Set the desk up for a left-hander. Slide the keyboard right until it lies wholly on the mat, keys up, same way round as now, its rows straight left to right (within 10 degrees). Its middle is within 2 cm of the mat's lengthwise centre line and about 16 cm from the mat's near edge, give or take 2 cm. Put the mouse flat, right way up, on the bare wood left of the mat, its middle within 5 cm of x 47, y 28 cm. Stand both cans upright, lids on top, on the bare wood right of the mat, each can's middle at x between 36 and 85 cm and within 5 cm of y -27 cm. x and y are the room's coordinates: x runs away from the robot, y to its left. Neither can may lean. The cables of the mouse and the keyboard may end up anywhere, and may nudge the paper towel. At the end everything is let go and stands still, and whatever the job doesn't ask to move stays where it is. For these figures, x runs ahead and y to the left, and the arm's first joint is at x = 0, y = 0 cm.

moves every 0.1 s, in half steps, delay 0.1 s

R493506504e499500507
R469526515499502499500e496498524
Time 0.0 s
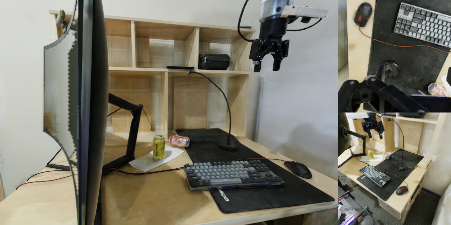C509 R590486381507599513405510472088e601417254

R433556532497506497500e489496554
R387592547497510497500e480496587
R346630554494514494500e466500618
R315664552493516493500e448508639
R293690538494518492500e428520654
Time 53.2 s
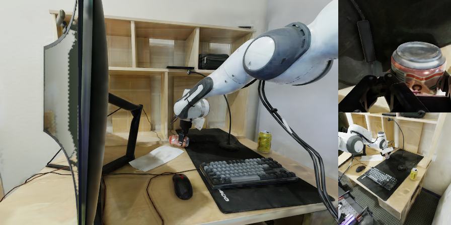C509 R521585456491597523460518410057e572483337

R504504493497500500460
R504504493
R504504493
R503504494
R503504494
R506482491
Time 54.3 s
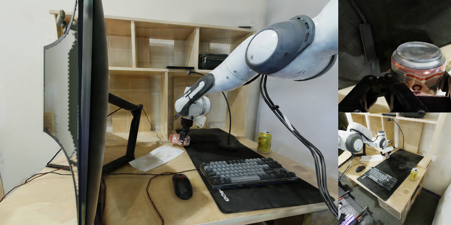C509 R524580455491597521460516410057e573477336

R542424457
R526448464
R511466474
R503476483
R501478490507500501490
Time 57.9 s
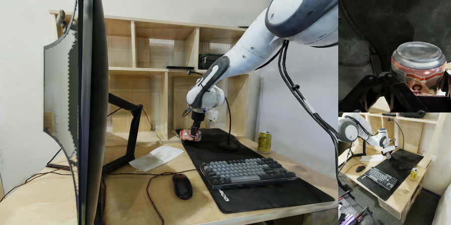C509 R542573447493598521457516411057e581459331

R567482434497500506490
R567482428497500506490
R574484424499500507490
R557484433
R561482431
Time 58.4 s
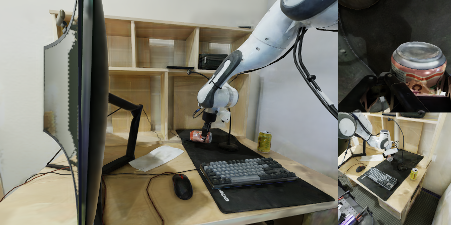C509 R555573440492598519454514412057e587452328

R564482429499498504490
R573482426497500506490
R556482437
R560480436
R561482434500498506490
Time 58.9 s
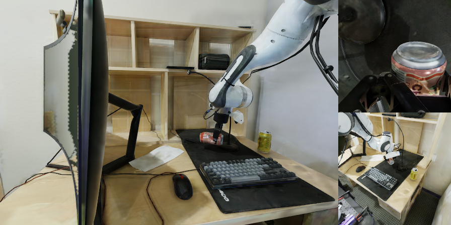C509 R568572433492598518452512413057e593446324

R571482427
R553482437501498504490
R557482436500500503490
R560482436
R568482430500500506490
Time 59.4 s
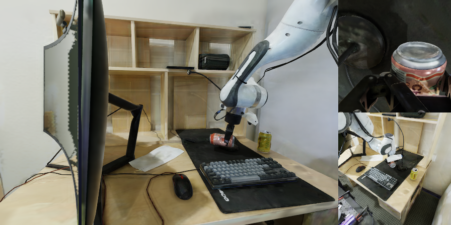C509 R581572426491598516450510414057e599441320

R554482441
R559482440
R563482438500498503490
R568482433500500503490
R553482443
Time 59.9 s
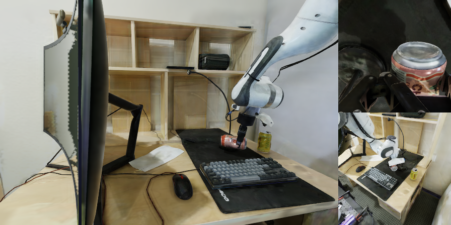C509 R594572419490598515448507415057e604438317

R556482443
R559482440501498504490
R569484436501500504490
R553484446
R557484444
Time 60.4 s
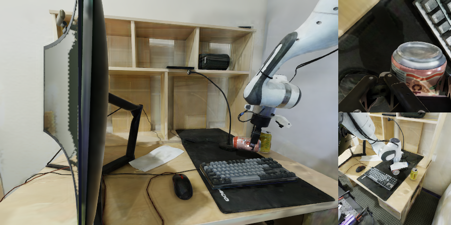C509 R607572412489598513445505416057e609435313

R559482443501500501490
R566482438
R552482447
R556484446500500503490
R559484443
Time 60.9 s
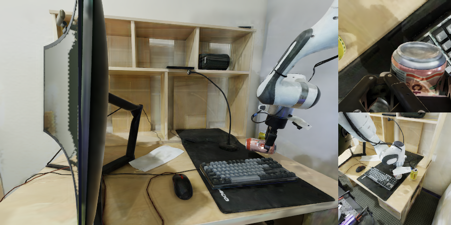C509 R620572406489599513443505418057e613433310

R569484438499500504490
R552484444
R553484443
R556482440497498503490
R563482436496500504490
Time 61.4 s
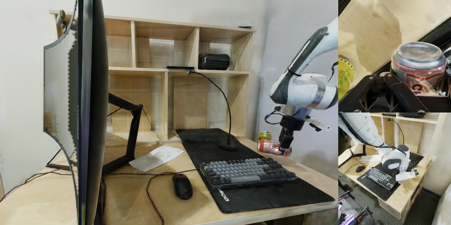C509 R633572401488598513441504419057e617432307

R547482443
R553484443
R556488440497498503490
R566492436496498504490
R549490444
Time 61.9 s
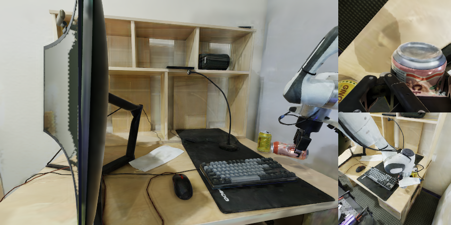C509 R647572394488599512439502420057e621432305

R540510450
R529524459497498503490
R522538463
R519542469
R515542476
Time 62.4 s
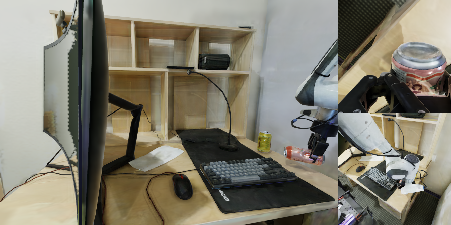C509 R655577387487599509439499421057e624433305

R513538484
R510532493
R507526496
R507522499
R506520500
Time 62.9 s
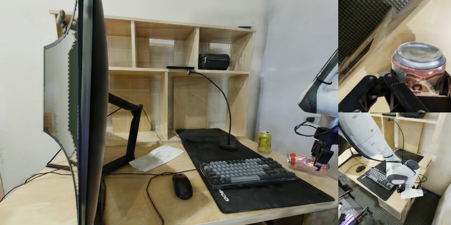C509 R656583385486599508439498421057e627436307

R506520500
R503520500
R503516500
R501510499
R501508499
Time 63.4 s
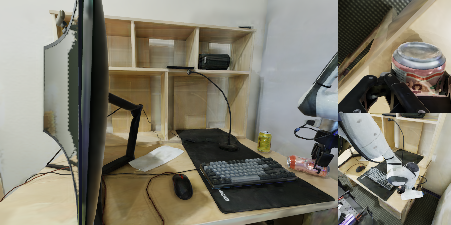C509 R657585386486599508439498421057e628437308

R501508499
R501506499
R500506497
R500506497
R499506496
R497506494
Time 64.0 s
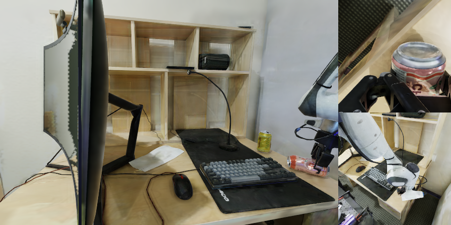C509 R657585386486599510440499420057e629437308

R496504493
R494504494
R494504494500500500532
R494504494500500500532
R494504494500500500532
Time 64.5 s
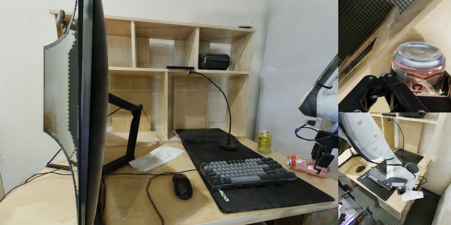C509 R657586386486599510440500420064e629438308

R496500496500500500524
R497494500500500500516
R499488501500500500507
R499488501
R500488500
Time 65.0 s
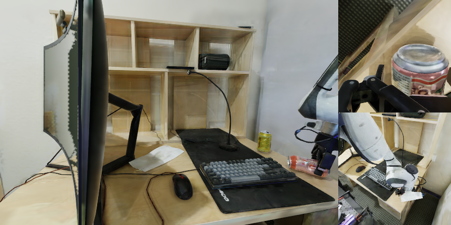C509 R657587385486599510440500420088e629438309

R500488500
R500490500
R499492499
R499496496
R497498494
R493500496493500493500
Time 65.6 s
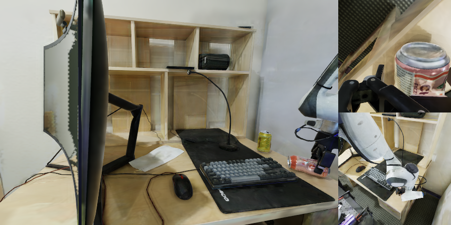C509 R657586386487599511440501420088e628438309

R490500499484500485500
R486500503477500472500
R482498507470500462500
R482496513466500458500
R487496516466500455500
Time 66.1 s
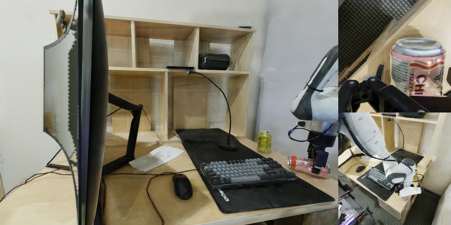C509 R653586386501600499440499420088e620438312

R496496518467500454500
R506500520465502452500
R510508521467502451500
R514512525467500451500
R519514527477498461500
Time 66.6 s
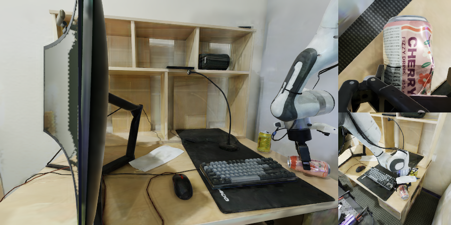C509 R648584386524595478439497421088e606440319

R520514528477498461500
R522510527475498459500
R522508524478498462500
R516508530478498462500
R515506531480498461500
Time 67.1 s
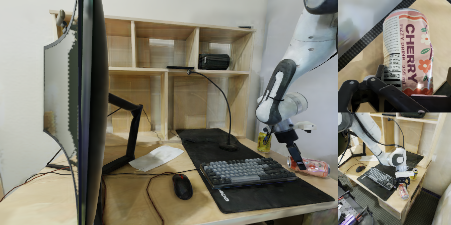C509 R647584387539585466439496421088e598446325

R517506528484498468500
R520506528491496475500
R524506524496496482500
R529504519498496484500
R526502517498498484500
